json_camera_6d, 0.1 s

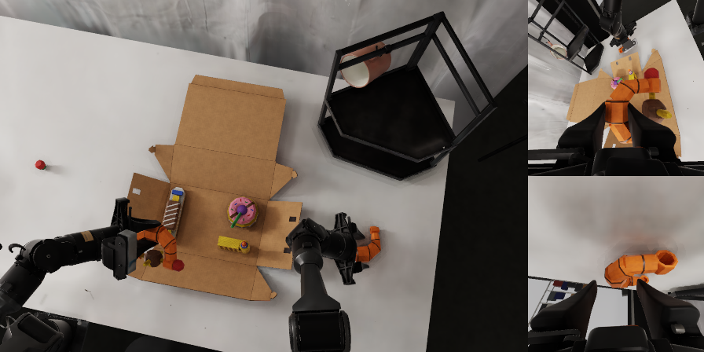R 228 181 1228, 66 24 71, -7 -92 38, 66. L -226 116 1052, 73 -11 67, -11 95 28, 35. Camera 1272, 0 -28 -96
{"right": {"position": [0.228, 0.181, 1.228], "rotation": [-0.750, 0.300, 0.590, -0.071, -0.923, 0.379], "gripper": 0.066}, "left": {"position": [-0.226, 0.116, 1.052], "rotation": [0.672, 0.278, -0.687, -0.112, 0.954, 0.277], "gripper": 0.035}}

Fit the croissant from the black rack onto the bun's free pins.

{"right": {"position": [0.232, 0.184, 1.236], "rotation": [-0.756, 0.287, 0.588, -0.065, -0.928, 0.368], "gripper": 0.066}, "left": {"position": [-0.226, 0.116, 1.052], "rotation": [0.672, 0.278, -0.686, -0.113, 0.954, 0.276], "gripper": 0.000}}
